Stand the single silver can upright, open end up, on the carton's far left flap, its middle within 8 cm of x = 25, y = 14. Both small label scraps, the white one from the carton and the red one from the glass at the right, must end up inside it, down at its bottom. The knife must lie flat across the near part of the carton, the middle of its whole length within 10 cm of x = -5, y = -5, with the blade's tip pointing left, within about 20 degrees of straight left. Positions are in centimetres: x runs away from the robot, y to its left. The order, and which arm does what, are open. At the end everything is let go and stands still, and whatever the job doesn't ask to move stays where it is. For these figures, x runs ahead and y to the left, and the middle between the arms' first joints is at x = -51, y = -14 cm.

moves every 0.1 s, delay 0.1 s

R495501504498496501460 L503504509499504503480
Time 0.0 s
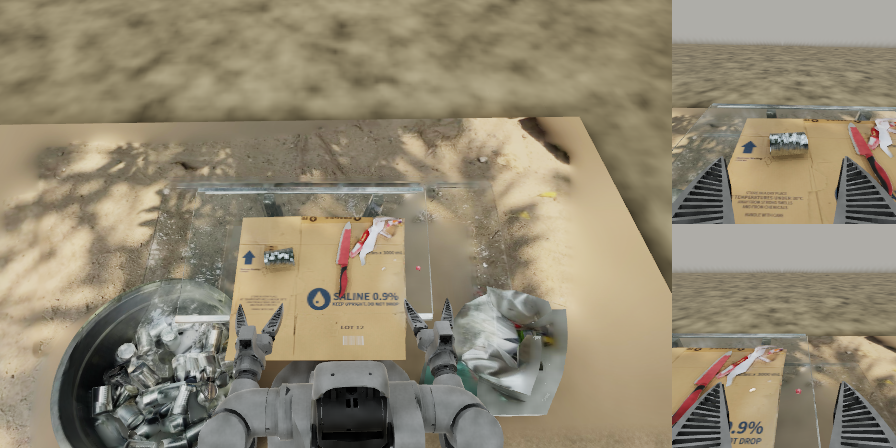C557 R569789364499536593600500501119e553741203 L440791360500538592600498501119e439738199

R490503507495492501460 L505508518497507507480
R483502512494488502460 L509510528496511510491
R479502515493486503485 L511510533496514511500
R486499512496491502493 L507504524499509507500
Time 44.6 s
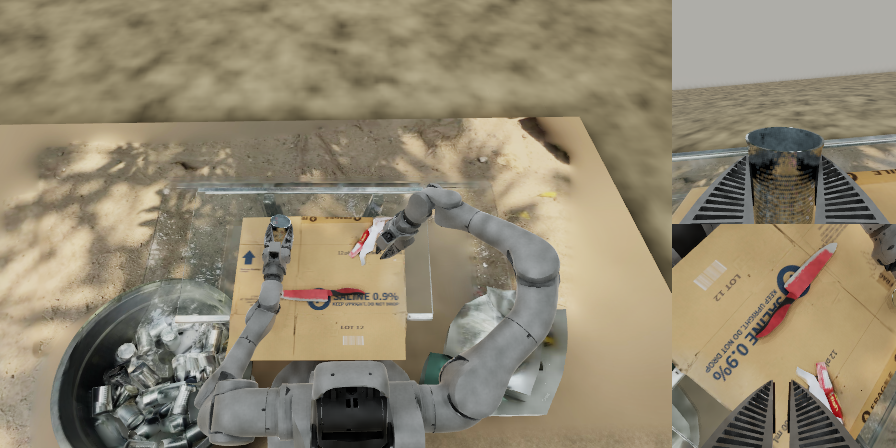C557 R536796408473596504439480577015e609696338 L441819454500517598600505499070e412774295

L481503514500498494490e508502507
L486504511500498495504
L491502508500498497500
L493503506
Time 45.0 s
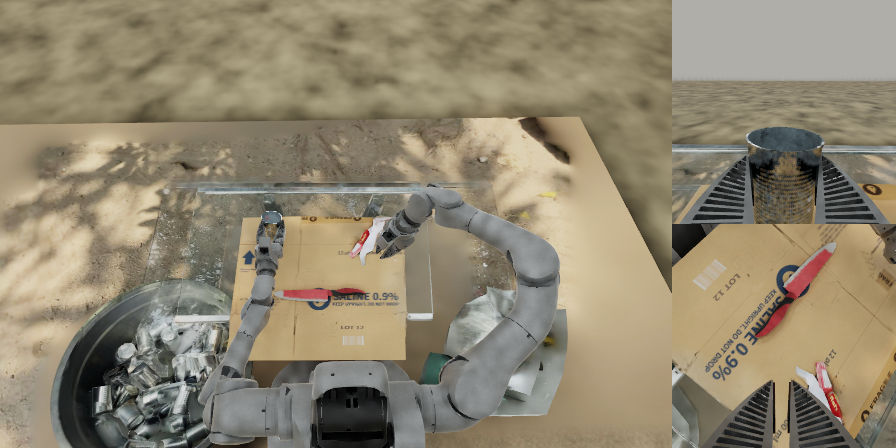C557 R536796408473596504439480577015e609696338 L436821458499517598600499501070e414774298

L495506504500500499490
L495507503
Re498494501 L496505503500500499504
Re498494501 L497504503
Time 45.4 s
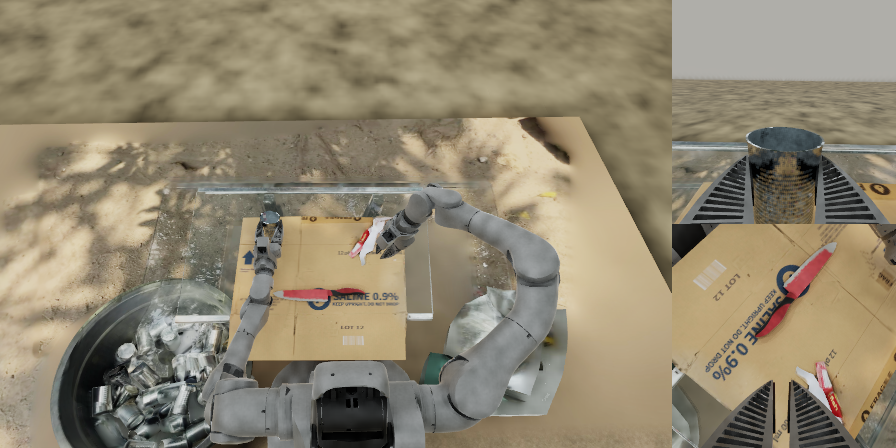C557 R537796408473596503440480577015e609696338 L434823459499518598600498502070e414774299

R499498502 L497504502
L497504502501500500490
L497505502
L499503502500500500504
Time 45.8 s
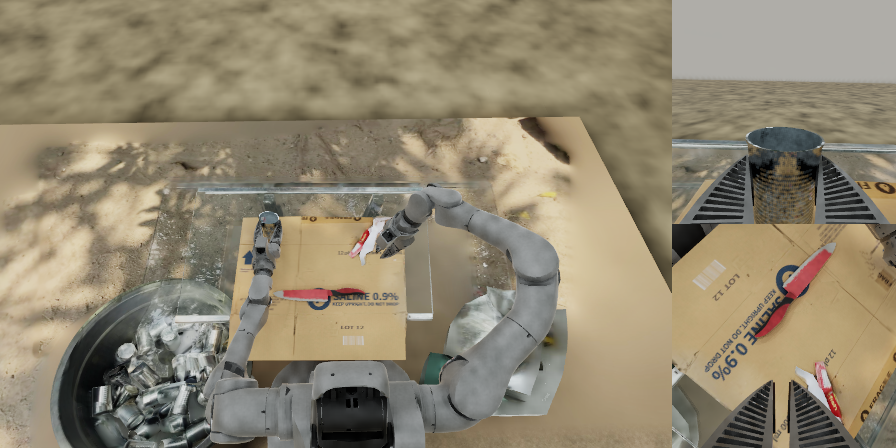C557 R536796408473596504440480577015e609694338 L432825460498517599600497502070e415774301

hold
hold
L501500501500500500490
hold
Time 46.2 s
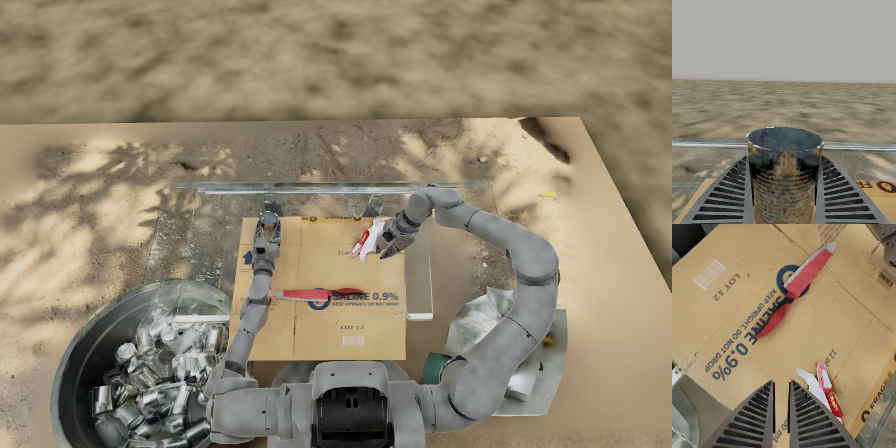C557 R536796408473596504440480577015e609694338 L432825460498517599600497502070e416774301

L500501500500500500504
hold
L500500500500500500490
hold
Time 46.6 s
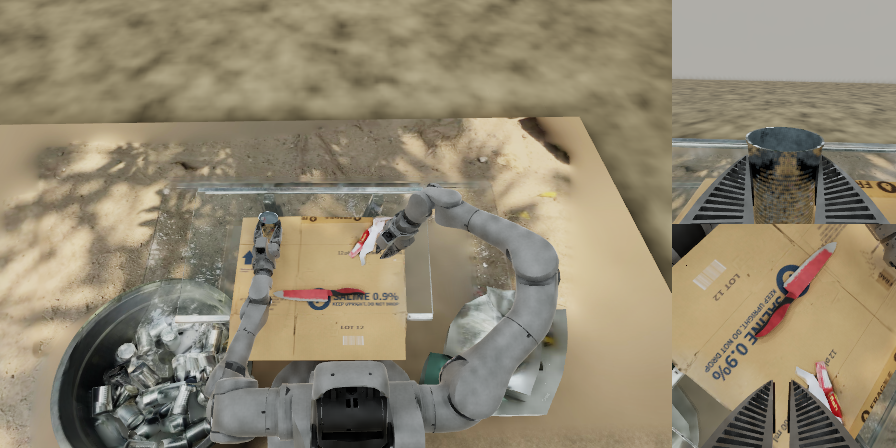C557 R536796408473596504440480577015e609694338 L432825460498517599600497502070e416774301

L500500500500500500504
L500500500500500500537
L500500500500500500537
L500500500500500500523
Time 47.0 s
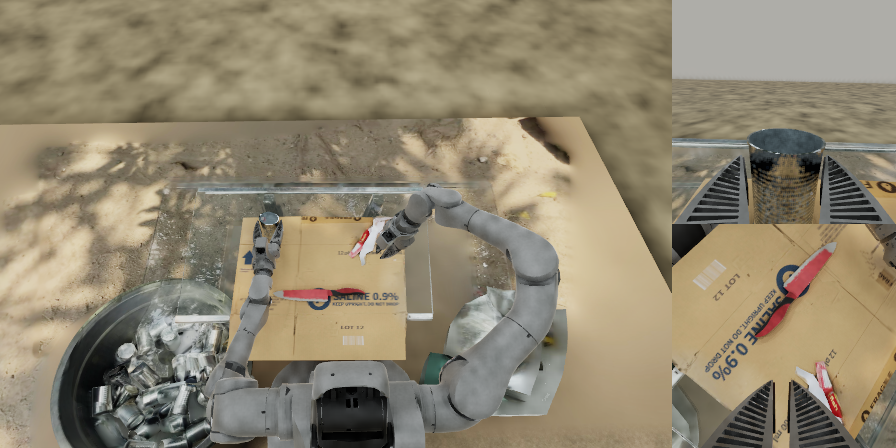C557 R536796408473596504440480577015e609694338 L432825460498517599600497502092e416774301

hold
hold
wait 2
L500495488
L500490475
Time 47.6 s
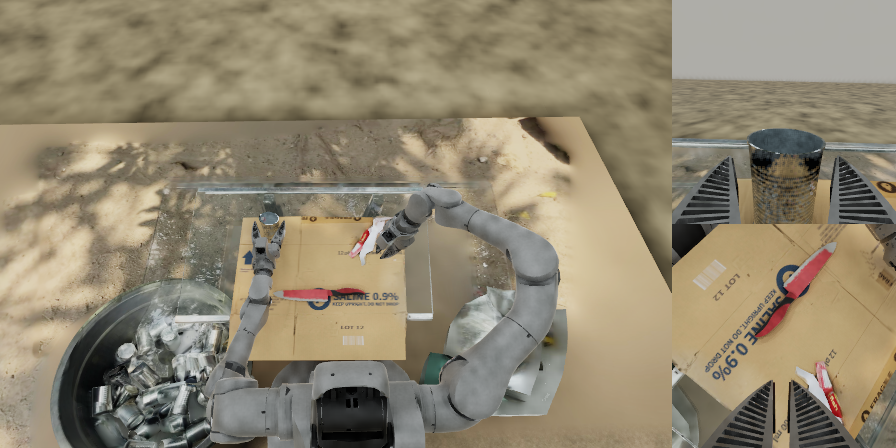C557 R536796408473596504440480577015e609694338 L433823460499516599600497502104e414774298

L497487462
L496484455
L495475459
L495469465
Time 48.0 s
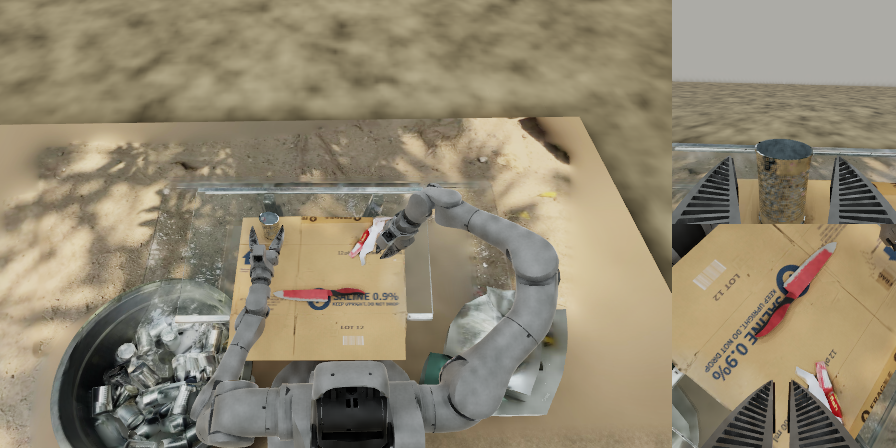C557 R536796408473596504440480577015e609694338 L432814445498516599600497502104e407773285

L495463470
L495463472
L498480482e492494480
L500498492e500500490
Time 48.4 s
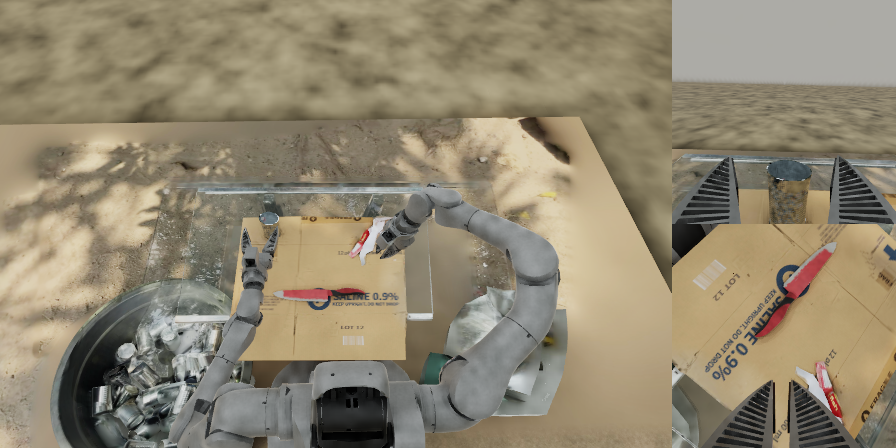C557 R536796408473596504440480577015e609694338 L430800437498516599600497502104e400769275

L501505497
L500502499
L500502499
L499502499
hold
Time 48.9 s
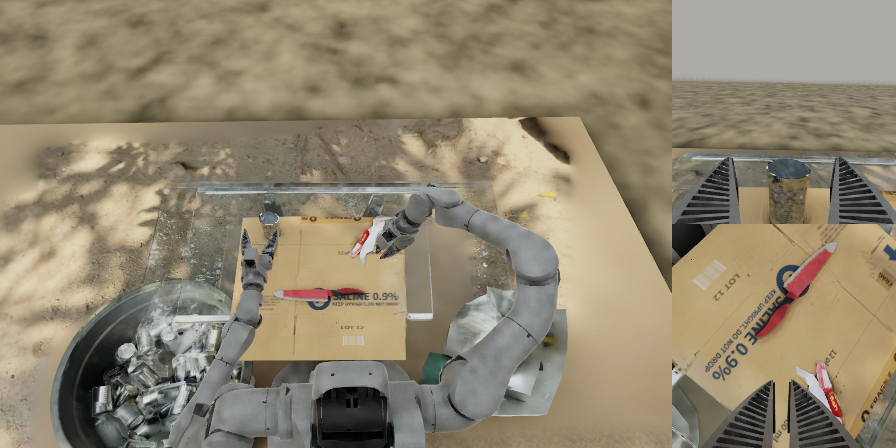C557 R536796408473596504440480577015e609694338 L430800436498517599600497502104e401769273

hold
hold
hold
hold
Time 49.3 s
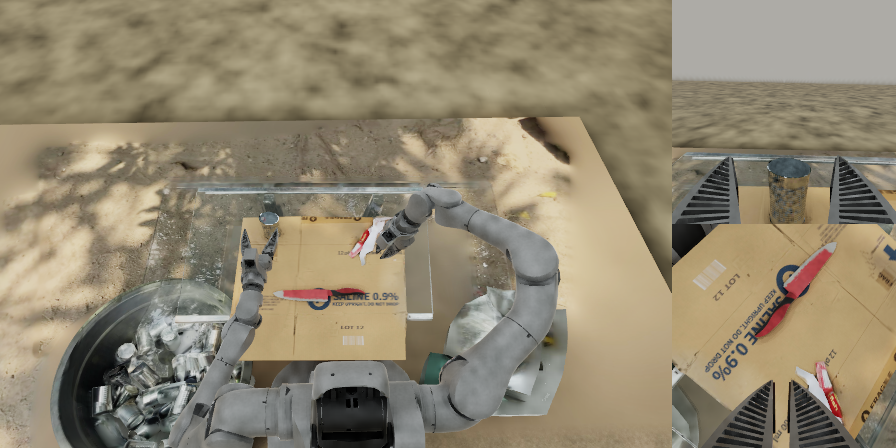C557 R536796408473596504440480577015e609694338 L430800435498517599600497502104e400769272

hold
hold
hold
hold
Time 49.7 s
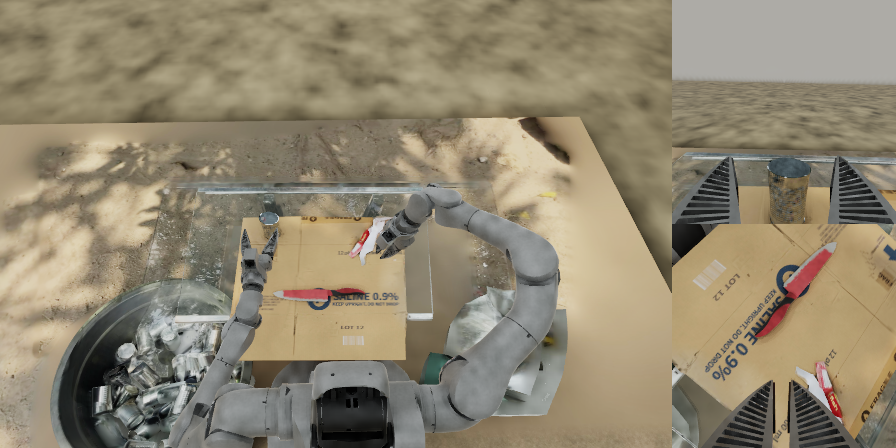C557 R536796408473596504440480577015e609694338 L430800435498517599600497502105e400769272

hold
hold
hold
hold
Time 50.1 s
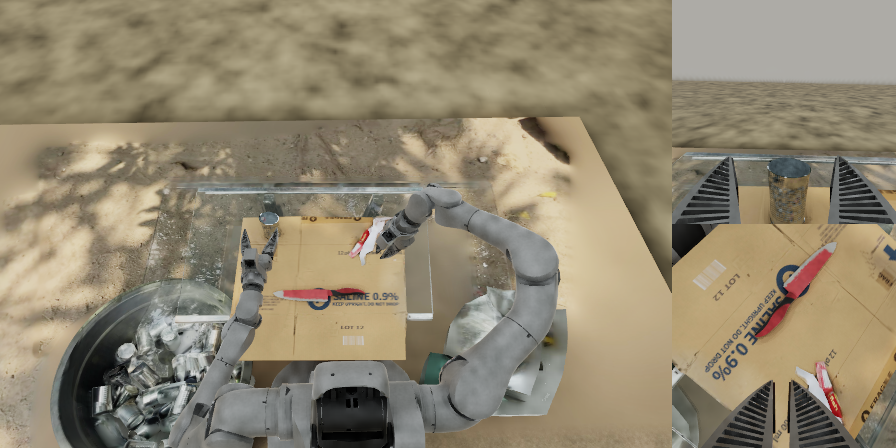C557 R536796408473596504440480577015e609694338 L430800435498517599600497502105e400769272

done
